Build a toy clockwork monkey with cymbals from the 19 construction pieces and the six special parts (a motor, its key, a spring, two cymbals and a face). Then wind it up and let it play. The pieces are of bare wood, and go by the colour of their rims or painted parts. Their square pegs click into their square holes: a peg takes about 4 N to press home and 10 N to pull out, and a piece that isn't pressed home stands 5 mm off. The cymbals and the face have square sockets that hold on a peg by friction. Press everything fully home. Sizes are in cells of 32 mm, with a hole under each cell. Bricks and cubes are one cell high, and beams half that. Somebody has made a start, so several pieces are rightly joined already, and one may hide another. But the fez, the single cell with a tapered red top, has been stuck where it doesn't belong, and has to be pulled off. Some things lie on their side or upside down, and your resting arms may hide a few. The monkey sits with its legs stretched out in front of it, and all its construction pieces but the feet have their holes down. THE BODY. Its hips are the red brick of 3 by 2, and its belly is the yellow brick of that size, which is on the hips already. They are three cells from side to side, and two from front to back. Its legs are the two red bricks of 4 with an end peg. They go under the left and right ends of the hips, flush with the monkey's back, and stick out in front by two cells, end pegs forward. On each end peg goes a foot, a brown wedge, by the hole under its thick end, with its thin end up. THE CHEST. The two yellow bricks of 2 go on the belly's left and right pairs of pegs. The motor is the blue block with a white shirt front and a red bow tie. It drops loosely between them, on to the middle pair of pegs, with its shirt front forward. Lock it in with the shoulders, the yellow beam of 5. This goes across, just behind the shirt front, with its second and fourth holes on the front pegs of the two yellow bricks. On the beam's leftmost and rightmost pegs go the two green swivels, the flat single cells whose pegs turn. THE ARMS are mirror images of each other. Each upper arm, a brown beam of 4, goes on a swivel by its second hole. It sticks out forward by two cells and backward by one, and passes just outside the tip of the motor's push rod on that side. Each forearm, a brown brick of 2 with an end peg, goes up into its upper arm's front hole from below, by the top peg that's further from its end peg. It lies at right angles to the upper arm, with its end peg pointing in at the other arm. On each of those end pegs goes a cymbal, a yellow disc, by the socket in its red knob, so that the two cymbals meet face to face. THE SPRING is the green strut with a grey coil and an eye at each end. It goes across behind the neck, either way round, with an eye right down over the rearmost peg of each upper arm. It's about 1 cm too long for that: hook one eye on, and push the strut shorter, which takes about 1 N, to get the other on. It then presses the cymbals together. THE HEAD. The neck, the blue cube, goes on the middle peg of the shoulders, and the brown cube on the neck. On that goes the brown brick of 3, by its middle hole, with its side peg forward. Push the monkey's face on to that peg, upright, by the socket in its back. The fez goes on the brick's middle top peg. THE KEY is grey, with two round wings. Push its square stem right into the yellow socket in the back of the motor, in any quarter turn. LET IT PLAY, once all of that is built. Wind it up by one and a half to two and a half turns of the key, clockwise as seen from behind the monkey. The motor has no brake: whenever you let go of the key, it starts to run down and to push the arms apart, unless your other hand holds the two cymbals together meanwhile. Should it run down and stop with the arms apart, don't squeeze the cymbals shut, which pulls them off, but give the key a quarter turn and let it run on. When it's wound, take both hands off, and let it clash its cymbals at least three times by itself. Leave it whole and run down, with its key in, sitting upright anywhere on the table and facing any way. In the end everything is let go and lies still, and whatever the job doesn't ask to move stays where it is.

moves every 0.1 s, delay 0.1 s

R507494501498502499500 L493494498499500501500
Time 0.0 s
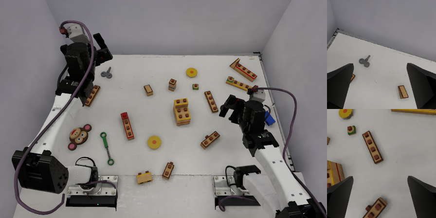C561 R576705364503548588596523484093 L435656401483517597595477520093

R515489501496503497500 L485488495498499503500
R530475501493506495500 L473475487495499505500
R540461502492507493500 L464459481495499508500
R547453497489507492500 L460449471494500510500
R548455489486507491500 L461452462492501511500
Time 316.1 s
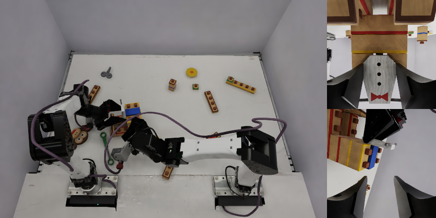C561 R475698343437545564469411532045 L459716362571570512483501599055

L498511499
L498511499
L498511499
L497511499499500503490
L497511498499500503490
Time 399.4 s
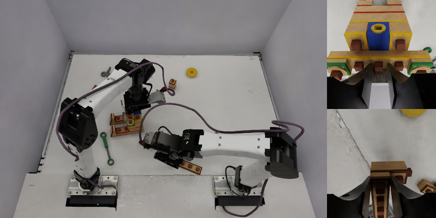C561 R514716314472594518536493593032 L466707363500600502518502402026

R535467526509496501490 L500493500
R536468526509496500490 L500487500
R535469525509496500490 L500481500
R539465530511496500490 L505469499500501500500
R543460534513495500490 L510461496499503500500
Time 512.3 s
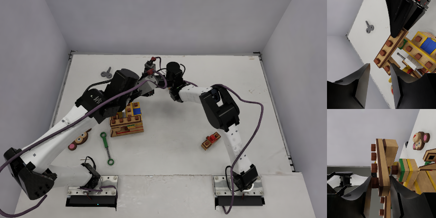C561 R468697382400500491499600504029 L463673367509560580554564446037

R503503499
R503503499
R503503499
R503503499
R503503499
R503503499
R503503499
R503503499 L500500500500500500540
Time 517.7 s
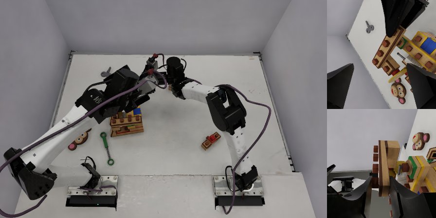C561 R469690381400505495505600504028 L463673367509560580554564446093

R498482488501495504490
R497490490499495502490
R498496491499496501490
R499499493499497501490
R499501495
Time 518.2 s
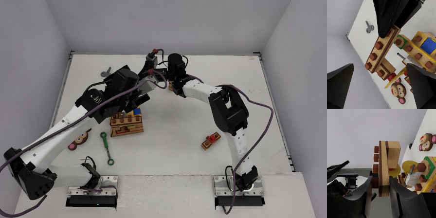C561 R469684380400502494501600506027 L463673367509560580554564446093

R498502496
R498503497
R498504498
R499505499
R500505500
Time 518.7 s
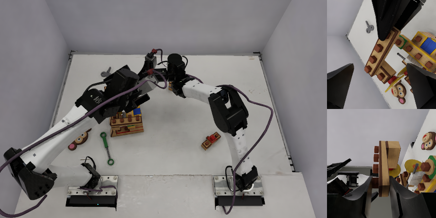C561 R469683379400501492500600506027 L463673367509560580554564446093

R500505501
R500504501
R500504501
R500504501
R500503508499502499490
R500502514498503500490
R499501520498505500490
R497500526498506501490
R495506526498506501490
R496515528497506500490
R498529524496505499490
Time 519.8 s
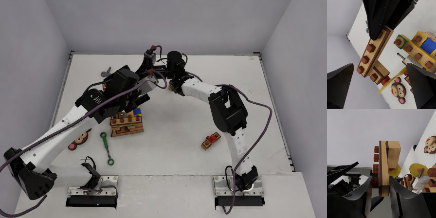C561 R467680382400498493498600508027 L463673367509560580554564446093

R500535521497504499490
R501537518498504500490
R502536515499504500490
R502535512499503500490
R503536509498503499490
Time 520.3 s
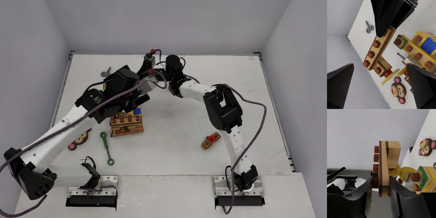C561 R466687384400498494498600507027 L463673367509560580554564446093

R503533508497503499490
R504529505497503498490
R505524502497503499490
R504520503497503499490
R504517502498503499490
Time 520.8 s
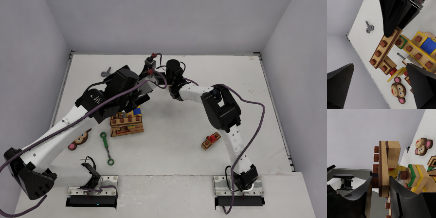C561 R467693383400498495498600506027 L463673367509560580554564446093

R504513500
R505512500
R504509499
R504504500
R503501499
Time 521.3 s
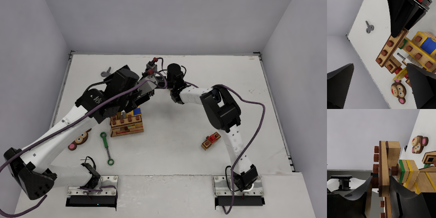C561 R468697382400499496499600504027 L463673367509560580554564446093

R503499499
R503498499
R504496500
R503494500
R503494500
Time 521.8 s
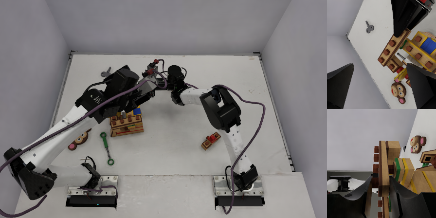C561 R469698381400500497499600504027 L463673367509560580554564446093

R502494501
R502494501
R502494501
R502494501
R502495501
R501496501
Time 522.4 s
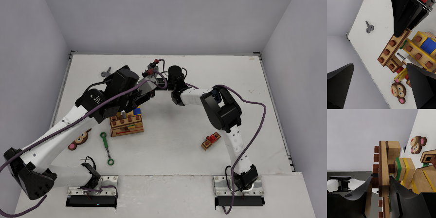C561 R469697381400499498499600505027 L463673367509560580554564446093

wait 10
R501503502
R502504503499500499490
R502506503
R502507502
R501508502
R501509502498500499490
R501511503
R501512503497500498490
R501514503497500498490
R501516503497500498490
R501516503497500498490
R501516503497500498490
R501516503497500498490
R501516503497500498490
R501515503497500498490
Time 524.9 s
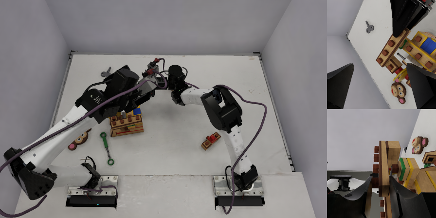C561 R469697381400499498499600505027 L463673367509560580554564446093

R501514503497500498490
R501510502
R501505501
R501502501
hold
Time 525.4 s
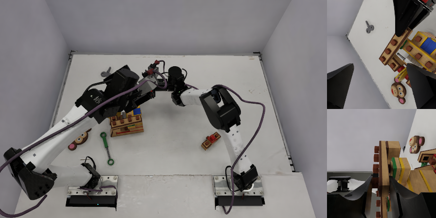C561 R469700381400500498500600503027 L463673367509560580554564446093

hold
R500513499497500498490
R499524497495500496490
R500533496493500494490
R501541495490499492490
R501539495490499492490
R501536495491500493490
R500524496494500495490
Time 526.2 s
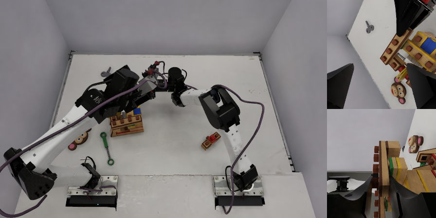C561 R469701381400500498500600503027 L463673367509560580554564446093

R499513498497500498490
R499506498499500499490
R498499499500500501490
R498499499
R498499499
R498500499
R498500499
hold
R498499499
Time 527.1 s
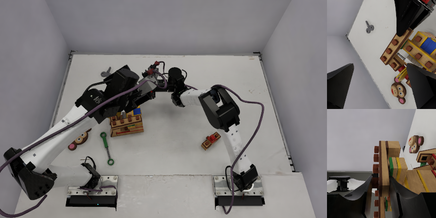C561 R469701381400499497499600503027 L463673367509560580554564446093

hold
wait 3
R499500499501501500514
R500500500501501500512
R500500500501500500511
hold
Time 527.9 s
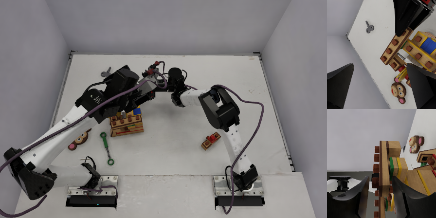C561 R469701381400499497499600503039 L463673367509560580554564446093

hold
hold
R511500504 L501502501497502502474
R522500507 L502504502495503503474
R534501511502501499500 L506509503490507505481
R545499516504502499500 L510514504485510506500
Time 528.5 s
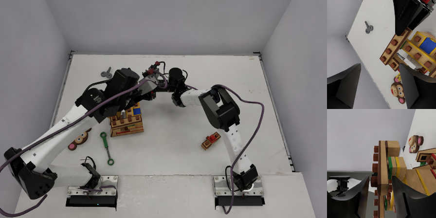C561 R472703382400500498500600502039 L465673368510561578553563444067

R537493513505501499500 L507514503487509506500
R533489515511503498500 L508517500484510507500
R525479514519504497500 L508520497482512507500
R524477514525505495500 L510520498479513507500
R525476516528505493500 L511524497477514506500
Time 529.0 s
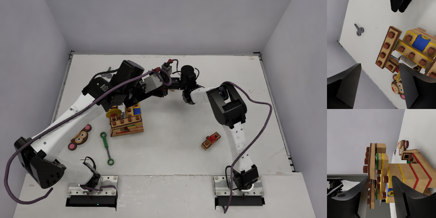C561 R484705390400504505504599511039 L468677370514574565543555429067

R529481521528507492515 L510526493475515505500
R530487523528507490515 L509526490474516504500
R529491523527507489511 L508524488474515503500
R528492521527506488500 L508524487473515502500
R527490521528505487500 L508523485473514501500
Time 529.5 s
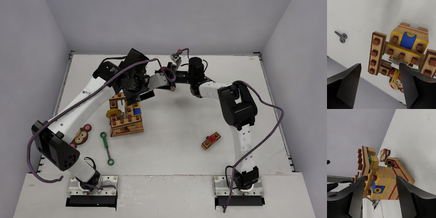C561 R493705397402511514516592536053 L472683371518588545532538413067

R527487522529505487500 L508523483472514499500
R527486523529504486500 L507521481473513498500
R527486523530503486500 L506518480474512497500
R526488522529502485500 L504521481479510498500
R526490520529501484500 L502524483484507498500
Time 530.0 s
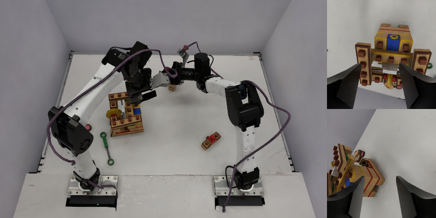C561 R502710405406523524534572560053 L476690370524596516521511403067

R525491519528500483500 L500520485489505499500
R525491518528499482500 L498517487491504500500
R525491518527498482500 L499511491493503500500
R525491517527497482500 L499508493494503499500
R524492515526496481500 L499508493494502500500
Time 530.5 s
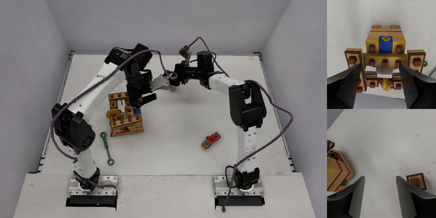C561 R510716410412536531545546577053 L476693367525596511518506402067

R524493514526495481500 L498508493495502500500
R523492513525494481500 L498508493495502500500
R523491513525494481500 L498508493495501501500
R519491512522494483500 L498505495497501501500
R514490511519494485500 L499503497
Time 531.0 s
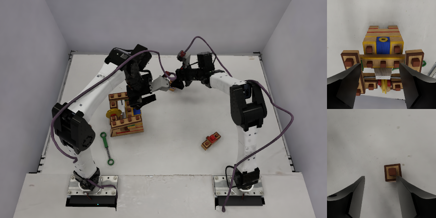C561 R517724413419548534546516587053 L476694366526596507517502401067

R509486509515495490500 L499501498
R503485508511496494500
R499486507508498498500
R496487506505498500500
R495489506504499501500
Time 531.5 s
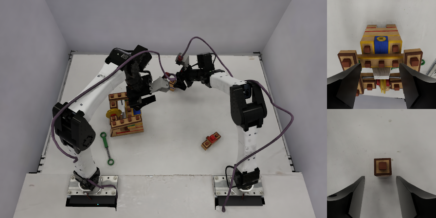C561 R519726415423552536544503590053 L475695366525597506516501401067

R494492506504499501500
R493494507503499501500
R493495506503499501500
R493495505
R493494504
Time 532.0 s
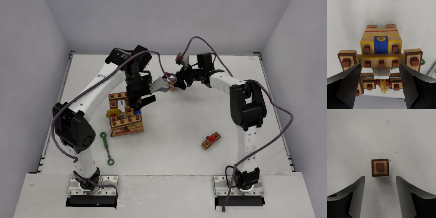C561 R519726416423552538545502589053 L475695366525597506516501401067

R493492503502498501500
R493492503502498501500
R493492503502498501500
R494494502
R496497500
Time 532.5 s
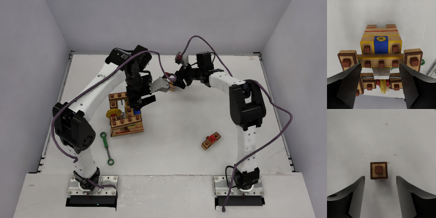C561 R518724417423551538544500590053 L475695366525597505516501401067

R498500498
R500501498
R500501498
R500501498
R500501498
R500501498
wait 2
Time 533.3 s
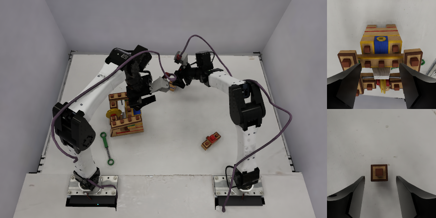C561 R518724417423551538544500590053 L475695366525597505516501401067

hold
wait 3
L501505503501499499500
L502510505503499498500
L502515504
L501517502502499499500
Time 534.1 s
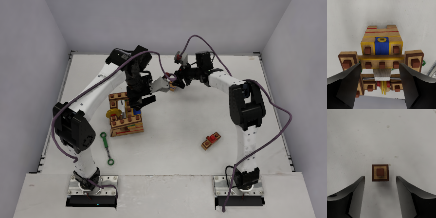C561 R517724417422551537543500590053 L476696366525597505516501401067

L501508502502499498500
L501503503503499498500
L501503501503500498500
L500505500
L498505498
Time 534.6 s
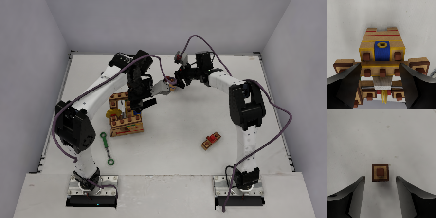C561 R517724417422551537543500590053 L476702366525597504516500401067

L498503497502499499500
L498501497
L498498498502499499514
L499495499503499498514
L499494499503499498510
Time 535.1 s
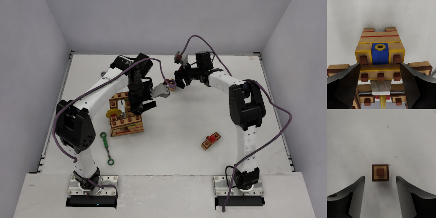C561 R517724417422551537543500590053 L476705365524597503516499401080

L499494499503500498500
L499494500503499499500
L499494500
L499496500502500499506
L499499499501500500506
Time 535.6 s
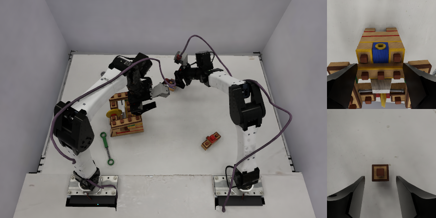C561 R517724417422551537543500590053 L475703366525597506516502401082

hold
hold
hold
hold
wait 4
L499501500499500500486
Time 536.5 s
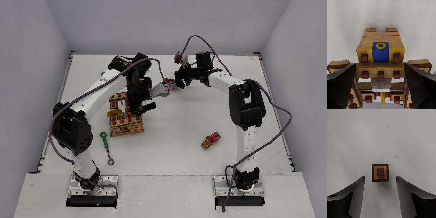C561 R517724417422551537543500590053 L475703365526596506516502401085

L499501500499500500486
L500501499499500500489
hold
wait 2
L500490499
L500480499
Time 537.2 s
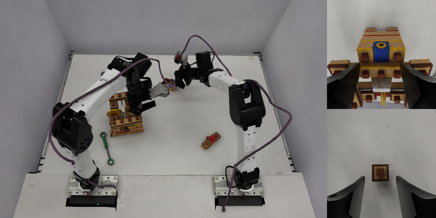C561 R517724417422551537543500590053 L475703365525597506517502401071

L499466499500498499500
L499456501501496499500
L491465498501488499500
L483476495500481499500
L476485493500476499500
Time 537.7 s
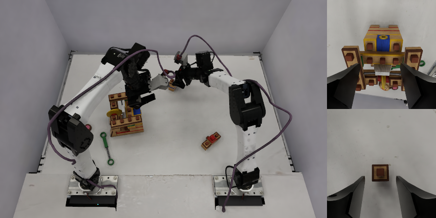C561 R517724417422551537543500590053 L474691366526596510523504403071

L473480493502473498500
L475474492504472497460
L477473493505472496460
L478475493505472496471
L478477493505472496500
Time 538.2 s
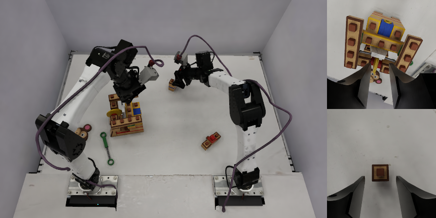C561 R517724416422551537543500590053 L465683363524595522552506415031

L478477493505471495500
L479476493505471494500
L479477493505471494500
L480477493505471494500
L480481491504472494500
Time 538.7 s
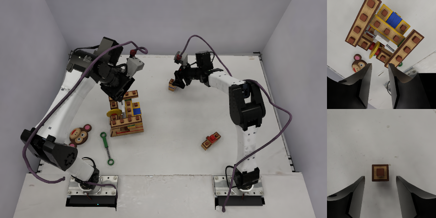C561 R517724416422551537543500590053 L458675360521592534577506437031

L480484490502471495500
L478490486499471496500
L478496483496471497500
L477503481495471498500
L478508479494471498500
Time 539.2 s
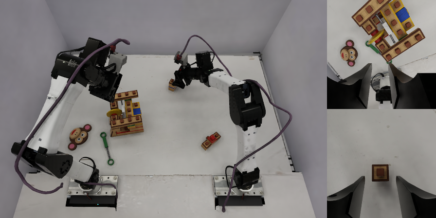C561 R517724416422551537543500590053 L451672354513592538594502465031

L478516478494471499500
L479521479495471499500
L480529481496472500500
L482533485497473500500
L487526493500478500500
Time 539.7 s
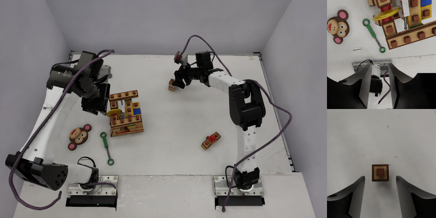C561 R517724416422551537543500590053 L444681344502596529600500493031

L490528499503481500500
L492530503504482500500
L491537501504482500500
L493525506505486500500
L494525508506487500500
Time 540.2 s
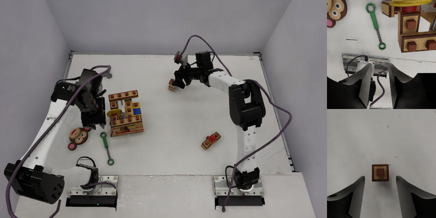C561 R517724416422551537543500590053 L439697336495597522599501516031

L494528509506488500500
L493538506505487501500
L494527507505490501500
L496527510506491501500
L496529513507491501500
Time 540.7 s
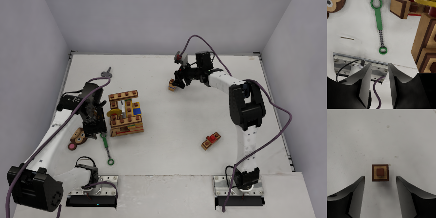C561 R517724416422551537543500590053 L438708334493598520596502526031

L494538509506490501500
L495527510505492501500
L496523515507494501500
L498519519508496501500
L497523516507497501500
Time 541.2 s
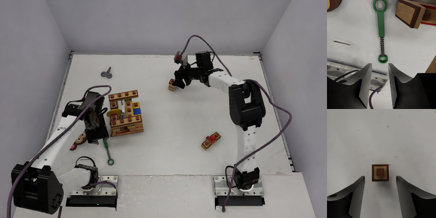C561 R517724416422551537543500590053 L437721333491598520594502533031

L497521514505497502500
L497514515505497502500
L497511515505498502500
L497510514505498502500
L497511512504499502500
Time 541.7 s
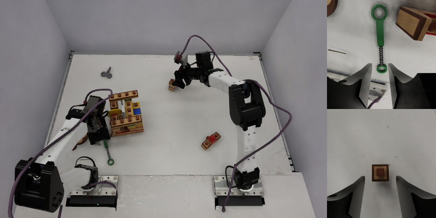C561 R517724416422551537543500590053 L437727334491597521594501534031

L497511511503499502500
L496511511503499502500
L496510511503499502500
L496509510503499502500
L497506510503499502500
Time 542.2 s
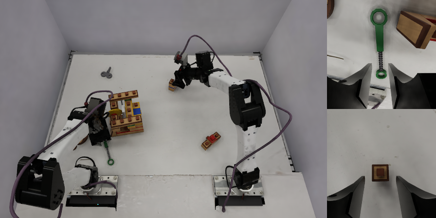C561 R517724416422551537543500590053 L437731335491597522594501535031

L497503509503499502500
L497502508503499502500
L497501507
L497501507
L497501506
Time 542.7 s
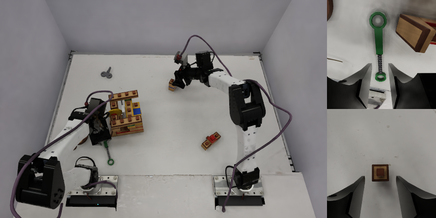C561 R517724416422551537543500590053 L437732336490597524594501535031

L498501504
L498500502
hold
hold
hold
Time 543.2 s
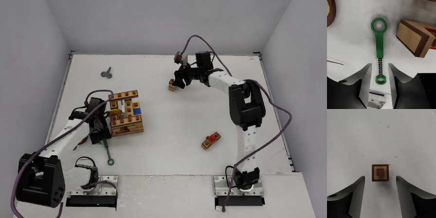C561 R517724416422551537543500590053 L436732337489596525593501536031

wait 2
L501507506502500499500
L502514513504501499500
R497506503501500501500 L501521513504501499500
R493511506502500501500 L501524511503501499500
R490518508 L500520508502501499500
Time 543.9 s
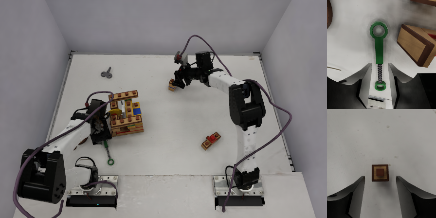C561 R517725417422550538543500590053 L436738338489596525593501537031

R488524507 L500516506
R487520505 L501511504500502499500
R488513505500500500500 L501509501499502500500
R490506505 L502505501499502500493
R492502506 L502503501500503499493
